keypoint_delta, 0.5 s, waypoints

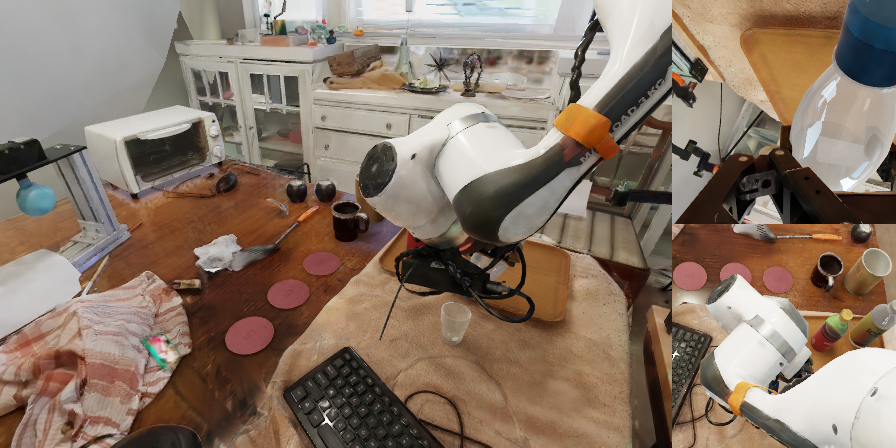R 277 394 509, 68 66 32, -65 34 68, 53. Camera 532, -1 53 85, 100 2 0

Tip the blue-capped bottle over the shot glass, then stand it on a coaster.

R490503509475511529525485475
